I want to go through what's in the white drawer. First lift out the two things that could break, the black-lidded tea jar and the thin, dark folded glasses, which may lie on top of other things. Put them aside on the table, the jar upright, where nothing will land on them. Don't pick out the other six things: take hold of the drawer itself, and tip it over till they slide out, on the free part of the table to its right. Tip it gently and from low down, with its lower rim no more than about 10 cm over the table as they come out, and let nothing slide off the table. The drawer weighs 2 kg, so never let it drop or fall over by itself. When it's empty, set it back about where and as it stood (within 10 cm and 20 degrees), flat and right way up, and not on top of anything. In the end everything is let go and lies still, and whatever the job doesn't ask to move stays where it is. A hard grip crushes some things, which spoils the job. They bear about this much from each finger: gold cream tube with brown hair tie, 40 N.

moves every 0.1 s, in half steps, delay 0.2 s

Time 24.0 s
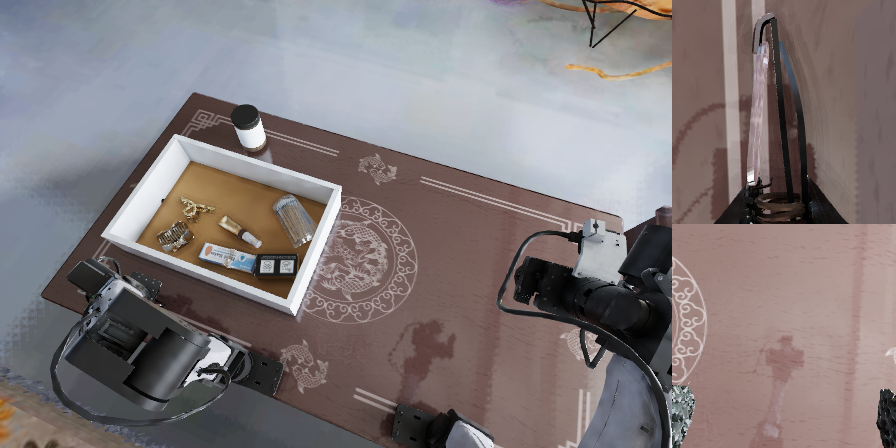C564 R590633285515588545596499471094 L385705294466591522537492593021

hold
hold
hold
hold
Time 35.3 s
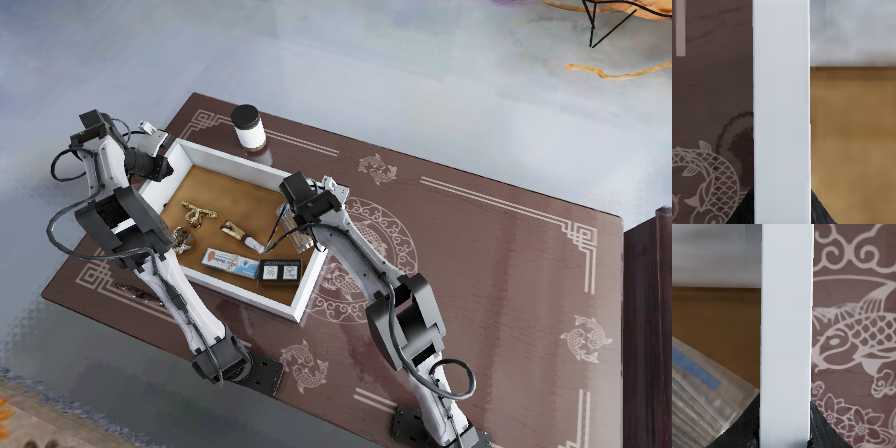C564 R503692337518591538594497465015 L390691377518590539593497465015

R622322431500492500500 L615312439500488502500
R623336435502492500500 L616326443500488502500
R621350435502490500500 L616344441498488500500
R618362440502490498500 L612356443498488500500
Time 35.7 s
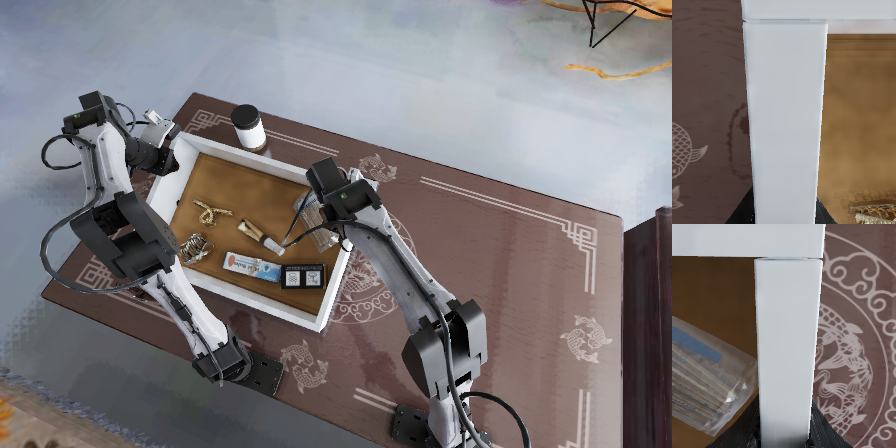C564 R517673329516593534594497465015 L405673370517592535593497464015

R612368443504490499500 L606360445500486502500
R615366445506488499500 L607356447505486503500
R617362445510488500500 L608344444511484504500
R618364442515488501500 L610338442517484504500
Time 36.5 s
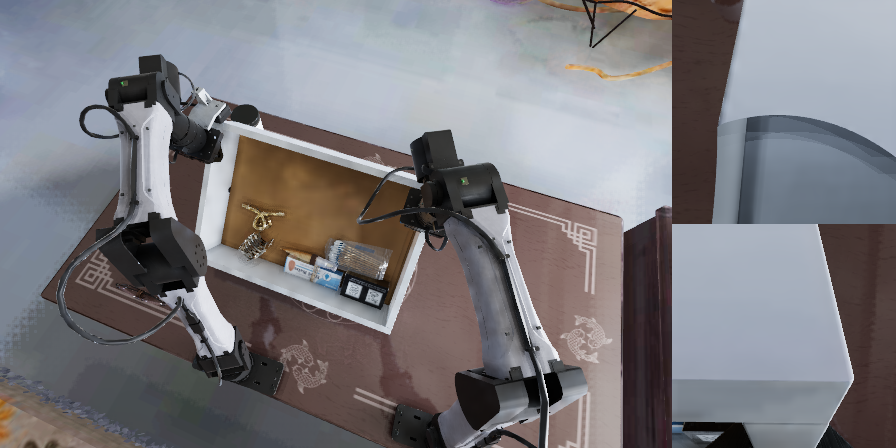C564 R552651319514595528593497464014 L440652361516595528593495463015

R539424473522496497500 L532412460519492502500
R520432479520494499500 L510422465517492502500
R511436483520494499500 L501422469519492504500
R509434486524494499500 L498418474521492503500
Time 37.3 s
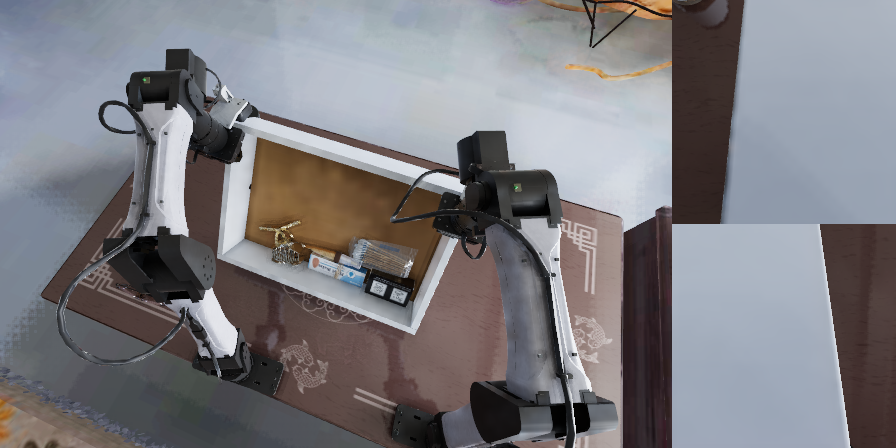C564 R562646314514595527593497463014 L451648358516595527593495462015

R506442492522496497500 L497430488523494501500
R505456497518498498500 L497446497519494502500
R503474505512500499500 L498466509515496501500
R503490512508500498500 L496486517509498502500
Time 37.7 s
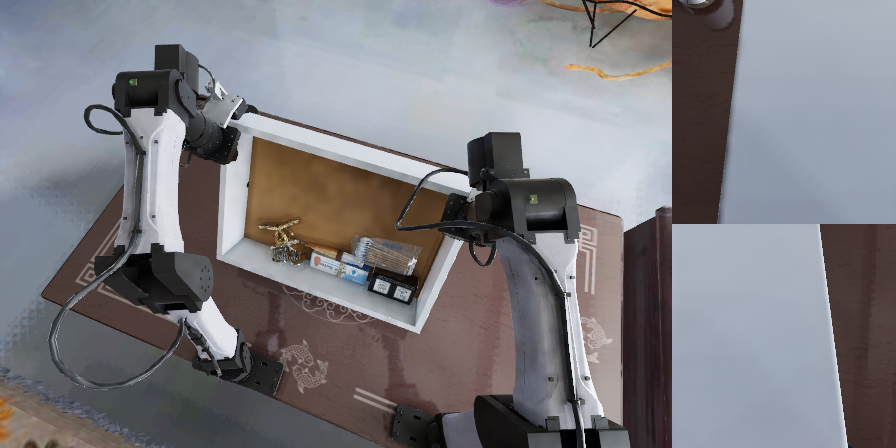C564 R563641312514593533594499465014 L451641353515593533593497464015

R501500514 L495500522506498501500
R501502512 L497504521
R500502510 L496504519
R500502510 L498504519
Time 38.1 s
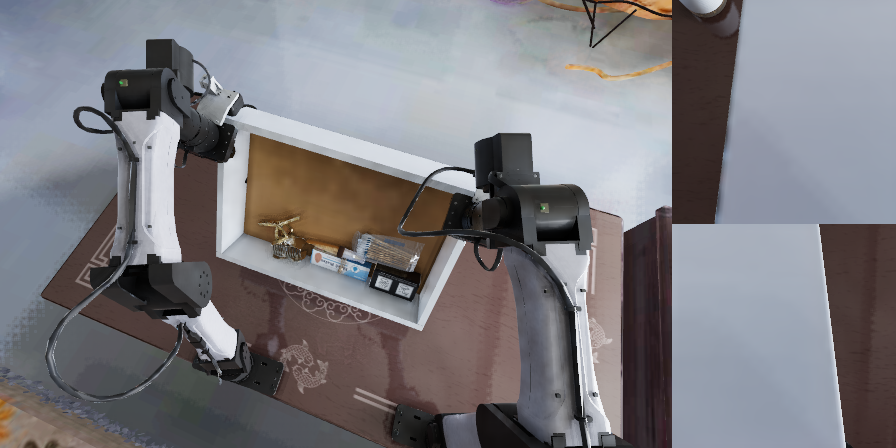C564 R563638312514592536594500466014 L451637352515592536594499465015

R500504508 L498504519
R499504506 L500506516
R501504504 L499506513
R500506502 L498508511
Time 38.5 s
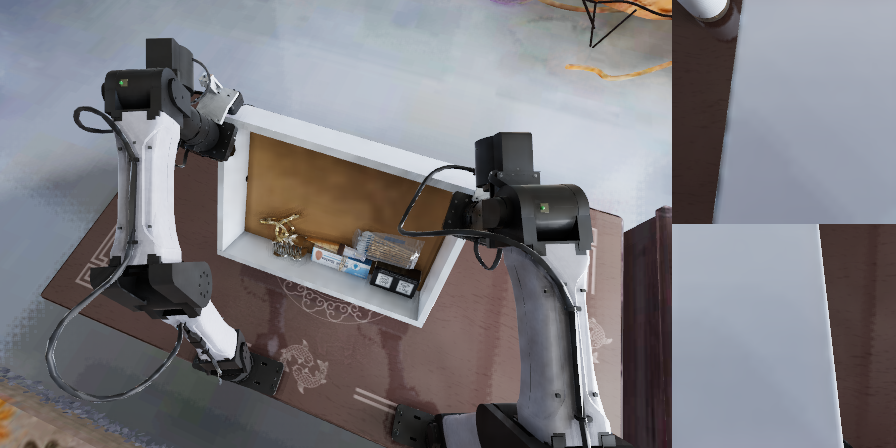C564 R563638313514591538594500466014 L451637353515592537594499465014

R500508500 L499508506
R500508498 L499508506
R500508498 L499508506
R500508498 L499508504
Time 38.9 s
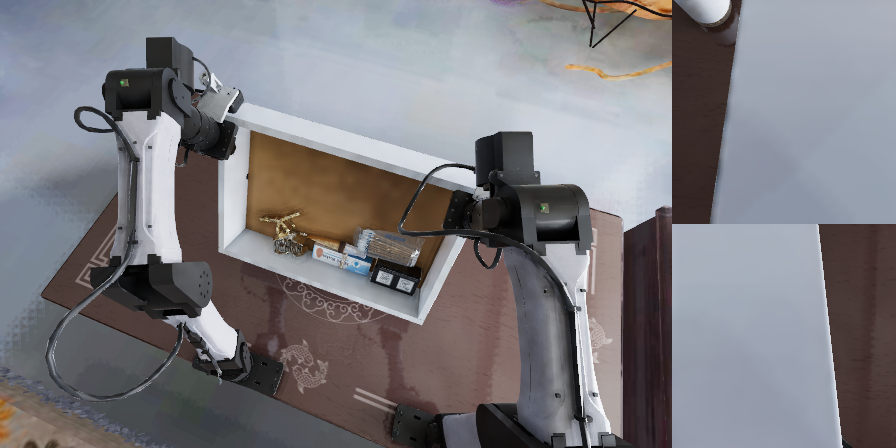C564 R563637313514591539594500466014 L451636354515591538594499465014

R500508498 L499508504
R498508498 L498506502
R500508498 L498504500
R500508498 L498504500
R500508498496500501490 L498504500498500500490
R500508498
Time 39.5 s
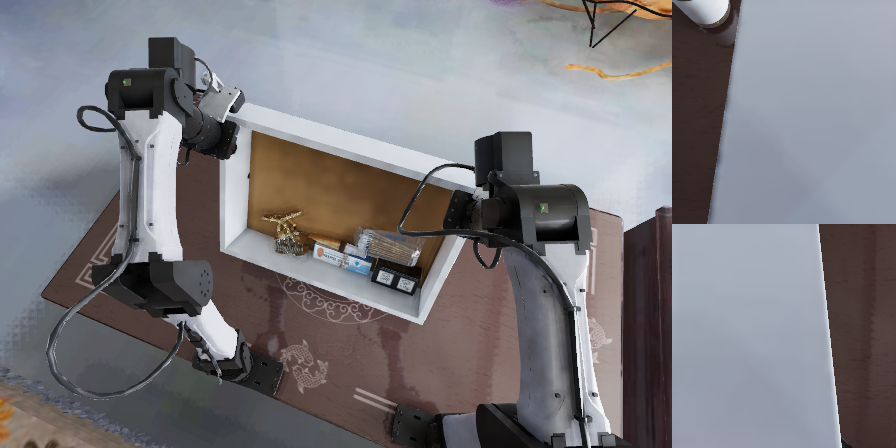C564 R563637313515591539594500465014 L451637355515591538594499465014

R500506498
R500504498
R500504498
R511494502502498500490 L509488502504496499490
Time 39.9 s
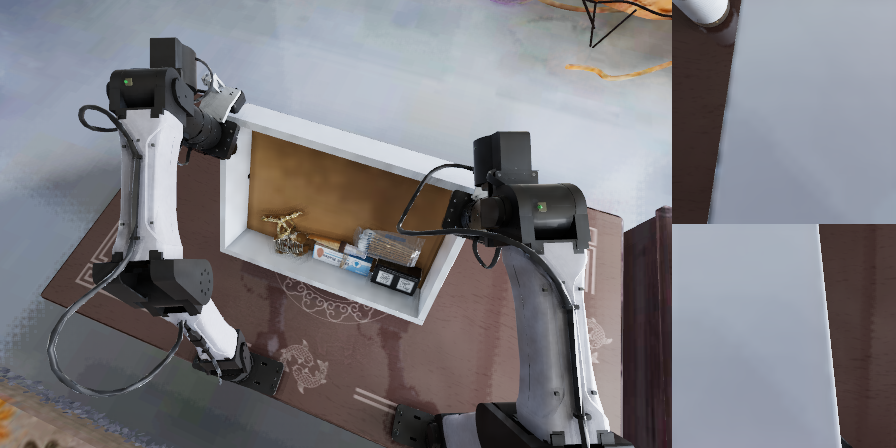C564 R563638314515591538594500465014 L451638355515592537594499465014

R520484506506494499490 L520478506508494498490
R544464513513492495490 L544460513517492494490
R566446520523490493490 L562442521525490492490
R594426534534488488490 L590422535536488488490
R613408546544488486490 L607404545548486485490
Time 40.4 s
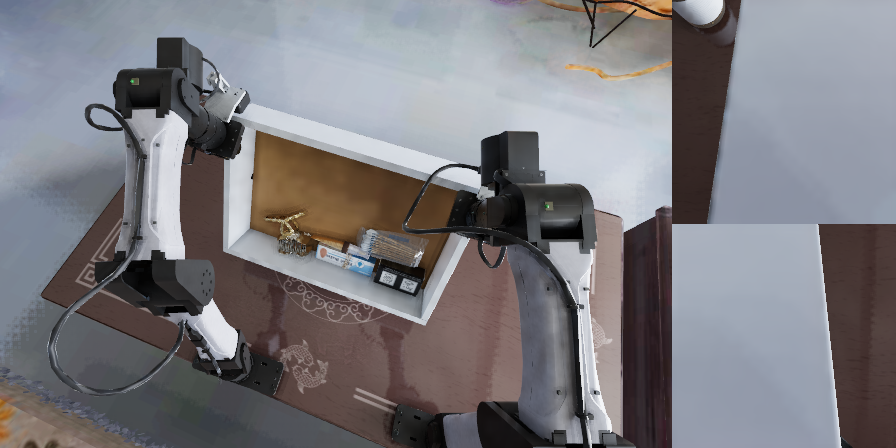C564 R567638314515591538594500465014 L454638355515592537594499465014

R626404555551488482490 L622402556553486482490
R632404564555488481490 L626402566557486481490
R630412573558488483490 L624406568559488480490
R627416580558488483490 L625410572559488480490
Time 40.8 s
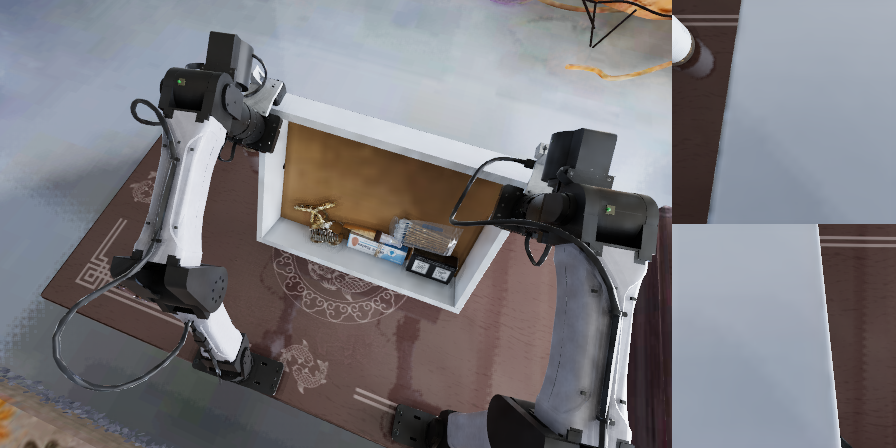C564 R586634317518587546593499464014 L474634359518587545593499464014

R627422588558488483490 L625416578559488480490
R633426597558488483490 L628422585557488481490
R638420600559488480490 L632420591561490478490
R642404599564490477490 L634404592564490477490
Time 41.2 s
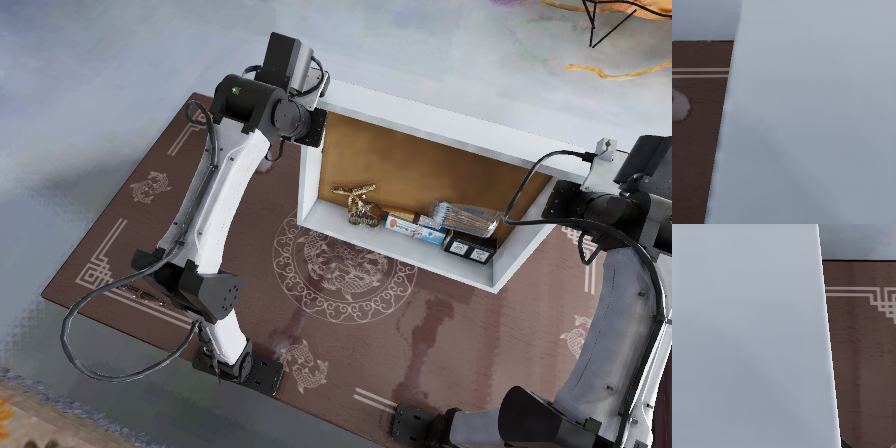C564 R606632321522579557593500464014 L494631363522580556593500464014

R639388595572490475490 L632386593572490473490
R637374596578492472490 L628368592578490472490
R631372597580490471490 L620368585578490472490
R627374596580492471490 L615372582576490472490
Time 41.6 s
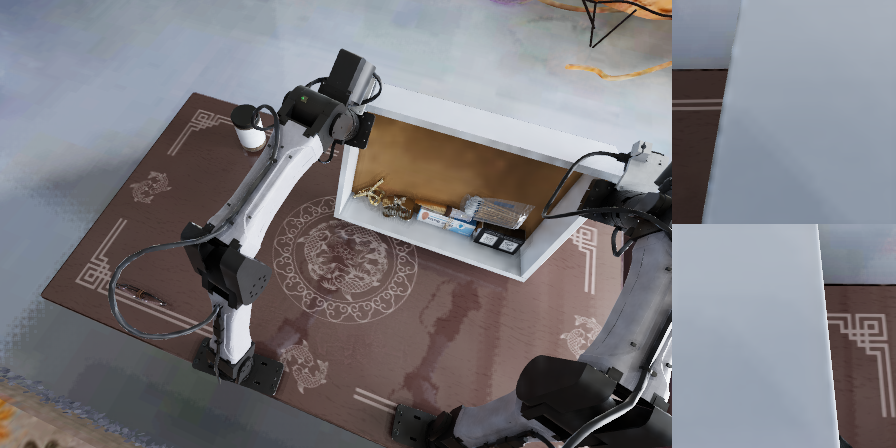C564 R628639327524576560593500464014 L516639371524575561593500464014

R612384587574492473490 L601382573572492473490
R602386577570492474490 L590390563566492473490
R575402561562494476490 L563402543556492477490
R556420549553494480490 L544422531547494481490
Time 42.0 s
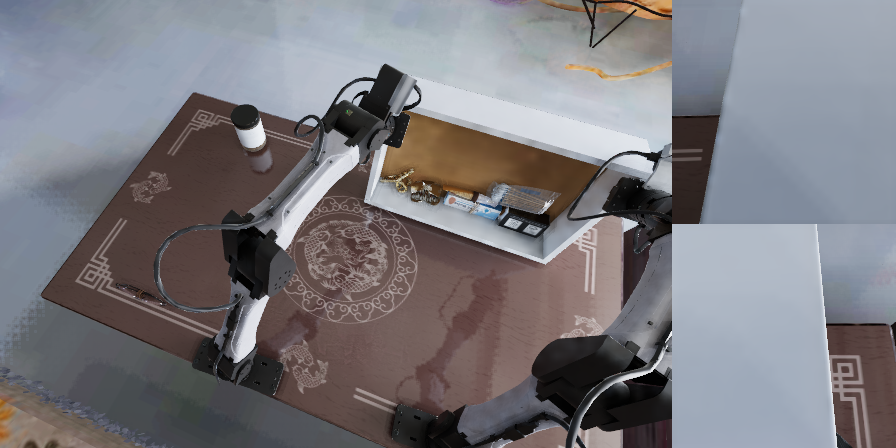C564 R645643334527567569593500463014 L534642378528565571593501463014

R537432537545494483490 L522432517540494485490
R524442532540494485490 L510444510532494487490
R516452523534494488490 L500452502526494490490
R510460516530494489490 L495462495522494491490
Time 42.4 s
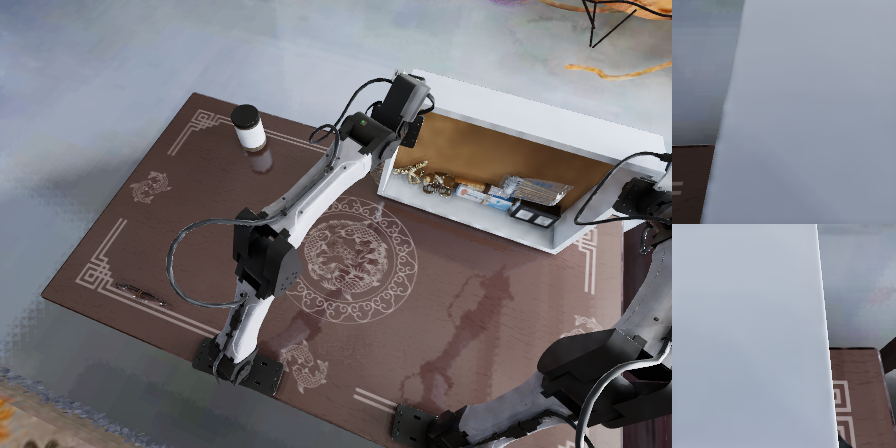C564 R652644337530560574593500463014 L541643381530557576593500463014

R504468509530492489490 L491470486521492491490
R503478503530492489490 L488478482521492491490
R499480494534492486490 L485480473526492490490
R497480486538490485490 L481482463530490487490
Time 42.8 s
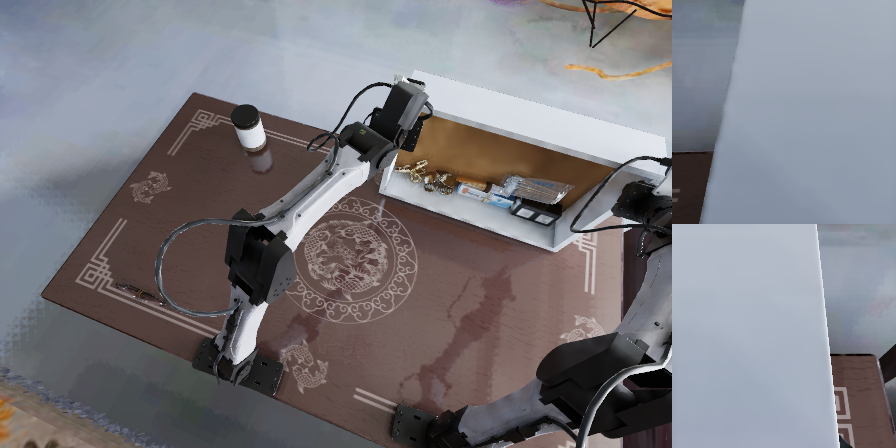C564 R652644335531556577593500463014 L541643380531553579593500463014

R489474468549490481490 L473476445539490483490
R481468453556488477490 L465470430548490479490
R474472438560488476490 L460474415552488478490
R471478435560486476490 L457480411552488478490
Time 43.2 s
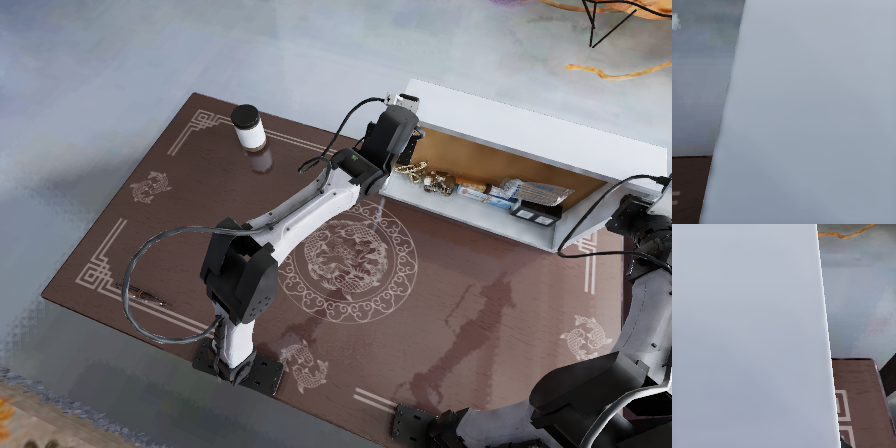C564 R649645329533545583593500463014 L538644373534542585593500463014

R470484433560486474490 L457486409552488476490
R468486431560486474490 L454490408552488476490
R465492430558488474490 L455496410550490476490
R463496428554488475490 L453500410546490477490
